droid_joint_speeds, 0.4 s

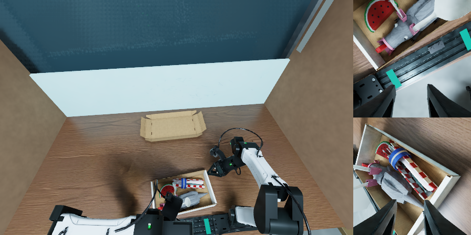R joints -8 81 52 -70 -43 -40, 207 -167 135, 0 69 -72, 48 -64 -61, 29. L joints -97 68 66 -81 -12 -68, 13 48 190, 21 -13 -97, -47 -88 2, 36. Camera -45 9 872, 65 -4 -76, -8 -100 -2

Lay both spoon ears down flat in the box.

[0.00, 0.00, 0.00, 0.00, 0.00, 0.00, 0.69, 0.26, -0.47, -0.28, 0.23, 0.02, 1.00, 0.61]
